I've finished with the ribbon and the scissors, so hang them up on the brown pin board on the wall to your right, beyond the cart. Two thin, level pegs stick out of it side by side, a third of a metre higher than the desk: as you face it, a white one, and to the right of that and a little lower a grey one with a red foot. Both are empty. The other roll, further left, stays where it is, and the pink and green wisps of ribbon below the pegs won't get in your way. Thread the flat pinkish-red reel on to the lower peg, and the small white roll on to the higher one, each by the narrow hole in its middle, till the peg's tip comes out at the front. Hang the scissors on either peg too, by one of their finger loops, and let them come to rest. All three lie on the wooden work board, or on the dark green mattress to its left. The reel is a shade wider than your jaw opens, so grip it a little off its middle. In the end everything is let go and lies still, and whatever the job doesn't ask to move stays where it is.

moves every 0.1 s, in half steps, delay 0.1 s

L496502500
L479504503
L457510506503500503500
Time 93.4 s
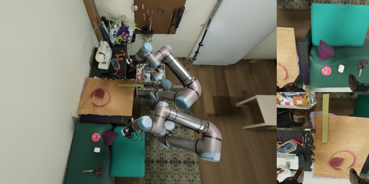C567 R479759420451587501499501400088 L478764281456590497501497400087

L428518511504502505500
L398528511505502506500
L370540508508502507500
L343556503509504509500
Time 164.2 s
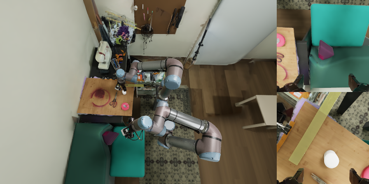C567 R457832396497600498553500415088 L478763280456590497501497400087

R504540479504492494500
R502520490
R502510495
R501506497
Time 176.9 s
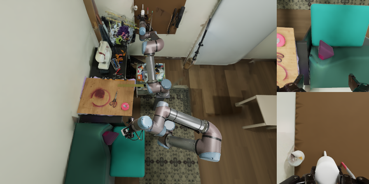C567 R514777634503500600600500497042 L478763280456590497501497400087

R500484500
R499488498
R499490498
R499494498
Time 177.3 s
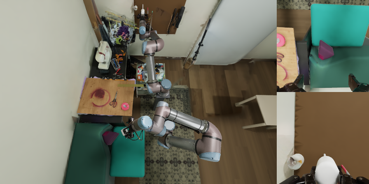C567 R515775635503500600600500497042 L478763280456590497501497400087

hold
hold
hold
hold
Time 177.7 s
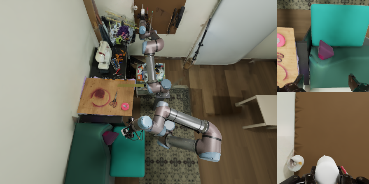C567 R514774634503500600600500497042 L478763280456590497501497400087

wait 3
R499502503
R500502504
R499502507
R500502509
R500504511
R500504511
R500504511
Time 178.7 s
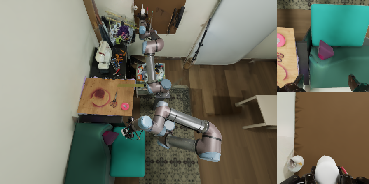C567 R514774635503500600600500497042 L478763280456590497501497400087

R501504508
R501504508
R501504508
R501502508
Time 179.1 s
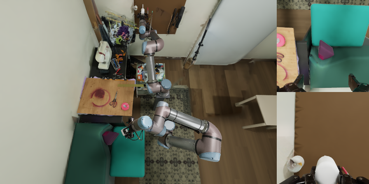C567 R514774636503500600600500497042 L478763280456590497501497400087

R503502507
R503502507
R503504507
R502502505
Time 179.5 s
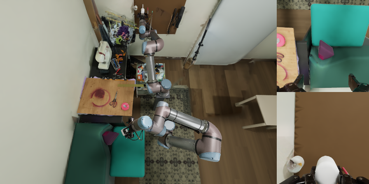C567 R514774637503500600600500497042 L478763280456590497501497400087

R502502505
R502502505
R502504505
R502504505
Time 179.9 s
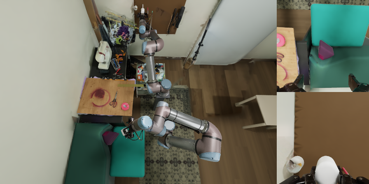C567 R514774637503500600600500497042 L478763280456590497501497400087

R502502505
R502504504
R502502504
hold
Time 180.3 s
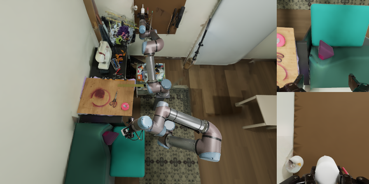C567 R514774638503500600600500497042 L478763280456590497501497400087

R501500502
hold
R501502502
R501500502
R501500502
R501500502
R501500502
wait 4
R499500503
hold
R500500504
R500500504
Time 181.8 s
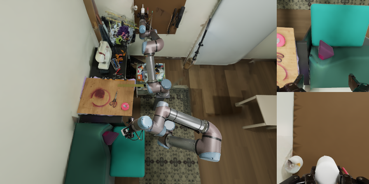C567 R515775638503500600600500497042 L478763280456590497501497400087

R499500507
R500500509
R501500513
R500500515
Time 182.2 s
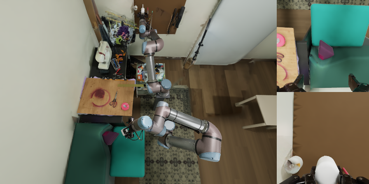C567 R514775639503500600600500497042 L478763280456590497501497400087

R501500522
R501500526
R501498530
R501498532
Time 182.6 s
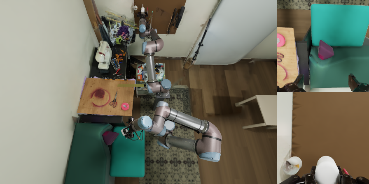C567 R515775642503500600600500497042 L478763280456590497501497400087

R501498532
R501500532
R501500532
R501500526
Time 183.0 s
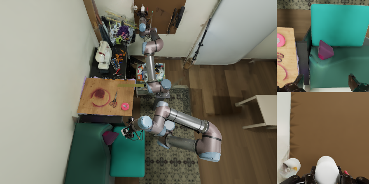C567 R515774646503500600600500497042 L478763280456590497501497400087

R500500524
R502500523
R501500522
R501500522
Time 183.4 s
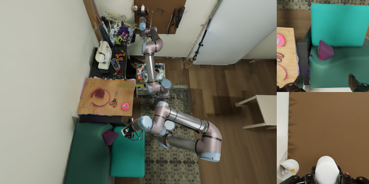C567 R515774649503500600600500497042 L478763280456590497501497400087

R501500522
R500500520
R501500517
R500500515
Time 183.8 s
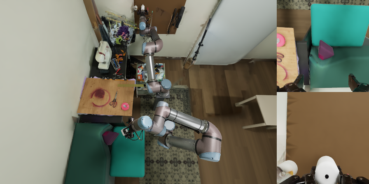C567 R515774651503500600600500497042 L478763280456590497501497400087

R501500513
R501500513
R500500511
R500500511
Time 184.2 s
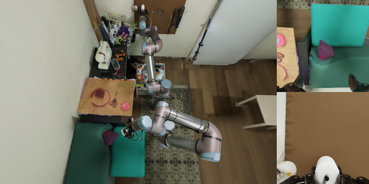C567 R515774653503500600600500497042 L478763280456590497501497400087

R500500509
R500500509
R500500509
R500500509
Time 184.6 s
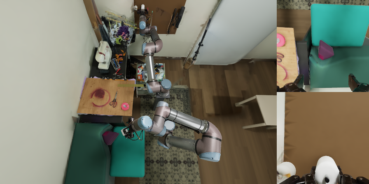C567 R515774654503500600600500497042 L478763280456590497501497400087

R501500508
R501500508
R501500508
R501500508
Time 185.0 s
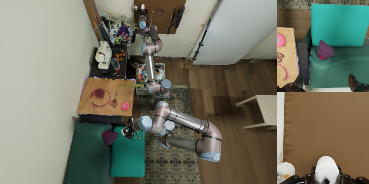C567 R515774655503500600600500497042 L478763280456590497501497400087

R500500509
R501500506
R500500504
hold
